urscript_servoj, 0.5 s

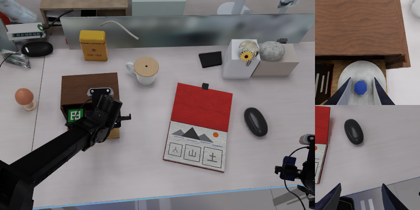R joints -38 55 51 -49 -18 -21, 233 -430 169, 63 -14 -77, -21 -98 0, 59. L joints -28 113 78 -19 -21 -27, 455 109 56, 64 3 -77, 6 -100 0, 34. Camera 30 15 865, 49 -9 -86, -7 -100 7
servoj([-0.6631, 0.9575, 0.8886, -0.8518, -0.3183, -0.3738]) # right
rq_move(83) # right
servoj([-0.4861, 1.9755, 1.3604, -0.3274, -0.3639, -0.4796]) # left
rq_move(157) # left

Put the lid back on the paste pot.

rq_move(82) # right
servoj([-0.5118, 1.9040, 1.3022, -0.3290, -0.3992, -0.4900]) # left
